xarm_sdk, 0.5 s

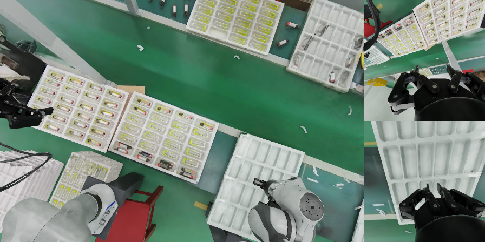R 342 -319 46, 0 0 -100, 4 100 0, 30. L 351 487 438, 44 -19 -88, 38 93 -2, 88. Camera 367 76 930, 13 6 -99, 36 -93 -1
right.set_servo_cartesian([341.9, -319.1, 46.2, -179.9, -0.1, 177.7])
right.set_gripper_position(293)
left.set_servo_cartesian([350.7, 486.8, 437.7, -178.9, 28.5, 158.3])
left.set_gripper_position(850)

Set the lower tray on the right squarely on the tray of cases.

right.set_servo_cartesian([344.9, -319.4, 24.6, -179.8, 0.0, 177.7])
right.set_gripper_position(1)
left.set_servo_cartesian([350.6, 486.6, 437.9, -178.9, 28.5, 158.3])
